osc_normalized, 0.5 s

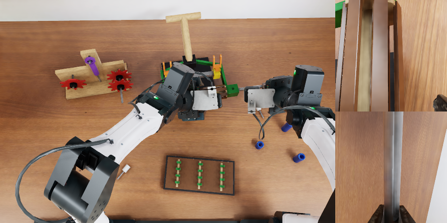R 404 -239 129, 69 18 -70, 70 10 71, 10. L 374 -47 116, 39 -58 -71, -91 -10 -41, 73. Camera 25 41 881, 37 2 -93, 0 -100 -2

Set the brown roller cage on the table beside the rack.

[0.000, 0.000, 0.000, 0.000, 0.000, 0.000, 1.00, 0.003, -0.004, -0.001, -0.005, 0.003, 0.003, -0.59]
